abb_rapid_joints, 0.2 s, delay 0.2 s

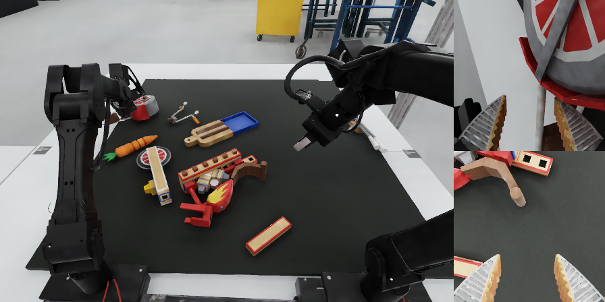R joints 16 74 64 -57 -17 -34, 269 -163 200, 29 37 -88, 79 -61 0, 39. L joints 10 143 111 -6 -19 61, 631 457 75, 66 45 -60, -34 -53 -78, 36. Camera -195 -3 566, 75 4 -66, 4 -100 -1
T_ROB_R: MoveAbsJ [16.1,74.1,64.0,-56.5,-16.8,-34.2], vmax, fine, tool0;
T_ROB_R: g_MoveTo 38.9;
T_ROB_L: MoveAbsJ [10.1,143.2,110.9,-6.1,-18.5,60.7], vmax, fine, tool0;
T_ROB_L: g_MoveTo 36.0;

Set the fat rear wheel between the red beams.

T_ROB_R: MoveAbsJ [16.1,74.1,64.2,-56.5,-16.8,-34.2], vmax, fine, tool0;
T_ROB_R: g_MoveTo 37.8;
T_ROB_L: MoveAbsJ [10.6,146.5,114.8,-8.3,-18.1,60.8], vmax, fine, tool0;
T_ROB_L: g_MoveTo 34.9;
